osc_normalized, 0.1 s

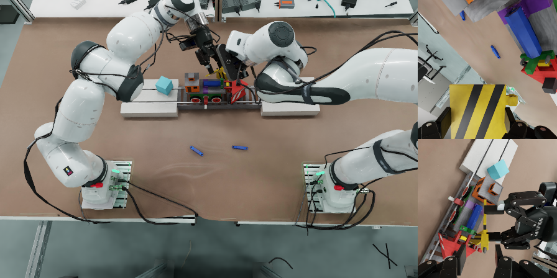R 370 -45 355, 39 32 -87, 77 40 49, 43. L 401 5 286, -77 -41 -49, 63 -58 -51, 71. Camera -248 14 1157, 36 2 -93, 1 -100 -2

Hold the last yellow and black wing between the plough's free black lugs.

[0.005, 0.002, -0.010, 0.000, 0.000, 0.000, 0.04, 0.000, 0.000, 0.000, 0.000, 0.000, 0.000, 0.31]
